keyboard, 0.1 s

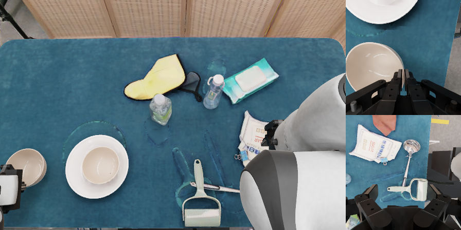R 210 568 103, 1 100 -4, 2 -4 -100, 85. L -441 765 74, -2 99 15, 5 15 -99, 5. Camera 874, 0 93 36, 100 0 0

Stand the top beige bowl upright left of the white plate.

L> f6 x4
